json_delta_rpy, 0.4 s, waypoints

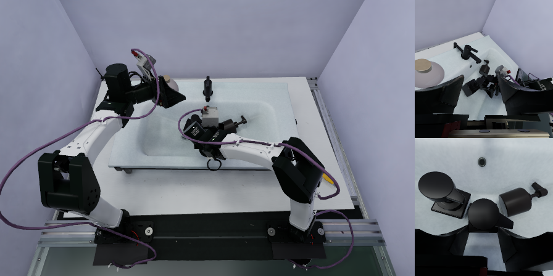R 344 1 79, 77 -3 -63, 0 -100 5, 63. L 419 118 275, 53 -84 -14, -72 -53 46, 87. Camera -112 12 854, 51 0 -86, 0 -100 0

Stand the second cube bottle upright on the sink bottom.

{"right": {"position": {"x": -1.0, "y": -0.9, "z": 1.2}, "rotation": {"roll": -0.1, "pitch": 0.3, "yaw": 0.4}, "grip": 0.53}, "left": {"position": {"x": -0.2, "y": -0.2, "z": 0.2}, "rotation": {"roll": 0.0, "pitch": 0.0, "yaw": -0.1}}}
